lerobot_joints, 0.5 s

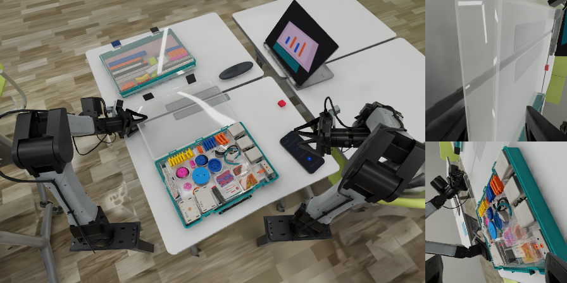R joints -37 98 65 -90 -58 -37, 251 -321 160, 29 85 -44, -15 -41 -90, 79. L joints 8 116 56 2 58 -36, 412 223 31, 39 -80 -46, 21 -41 89, 44. Camera -95 -18 830, 45 -3 -89, -5 -100 1
{"right_j1.pos": -37.3, "right_j2.pos": 98.5, "right_j3.pos": 64.9, "right_j4.pos": -89.8, "right_j5.pos": -58.4, "right_j6.pos": -36.8, "right_grip.pos": 81, "left_j1.pos": 7.8, "left_j2.pos": 116.5, "left_j3.pos": 56.1, "left_j4.pos": 1.6, "left_j5.pos": 57.5, "left_j6.pos": -36.3, "left_grip.pos": 45}

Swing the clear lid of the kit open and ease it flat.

{"right_j1.pos": -37.3, "right_j2.pos": 98.5, "right_j3.pos": 64.9, "right_j4.pos": -89.8, "right_j5.pos": -58.4, "right_j6.pos": -36.8, "right_grip.pos": 81, "left_j1.pos": 10.8, "left_j2.pos": 115.4, "left_j3.pos": 57.2, "left_j4.pos": -5.5, "left_j5.pos": 60.0, "left_j6.pos": -30.6, "left_grip.pos": 45}
